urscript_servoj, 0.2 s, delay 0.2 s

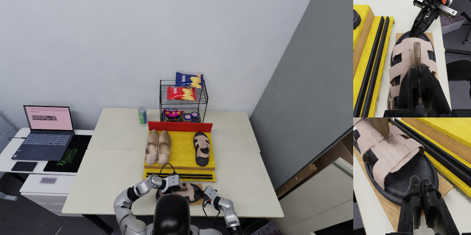R joints 5 -46 -5 -23 27 23 48, 251 -132 71, 50 75 -43, 84 -54 3, 0. L joints -53 41 -29 -32 -43 69 -40, 242 -22 128, 8 -78 -62, -100 -10 0, 3. Camera -109 3 1065, 67 1 -74, 5 -100 3
servoj([0.0849, -0.7985, -0.0824, -0.4080, 0.4756, 0.3990, 0.8425]) # right
rq_move(255) # right
servoj([-0.9287, 0.7163, -0.4990, -0.5610, -0.7485, 1.2059, -0.6896]) # left
rq_move(246) # left

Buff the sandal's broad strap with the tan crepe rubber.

servoj([0.0974, -0.8022, -0.0702, -0.4030, 0.4738, 0.4215, 0.8395]) # right
servoj([-0.8923, 0.5935, -0.5717, -0.4860, -0.6782, 1.1014, -0.6250]) # left
rq_move(255) # left
